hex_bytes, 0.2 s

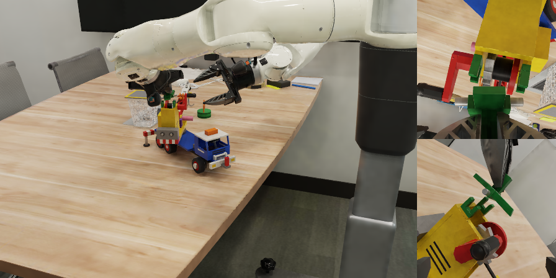R -22 337 1190, -92 26 -30, -40 -68 61, 70. L -121 313 1130, 20 57 80, -97 22 9, 10. Camera 529, 0 38 93, 100 1 0

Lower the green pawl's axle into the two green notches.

800800800800800800379809800806800800800FFF
